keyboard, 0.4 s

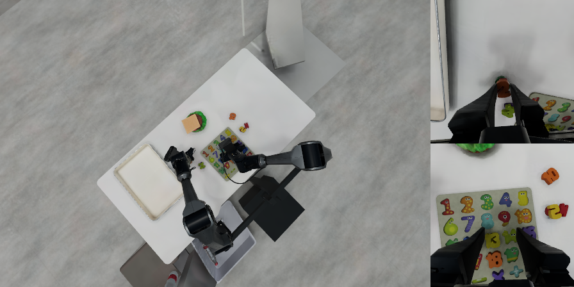R 74 902 76, -18 92 34, 83 -4 55, 58. L -152 913 14, 0 100 0, 49 0 87, 25. Camera 943, 0 99 12, 100 0 0

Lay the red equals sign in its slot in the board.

R> d27 r1 w36 k4 e2 l3 L> d7 r11 w5 e2 x5
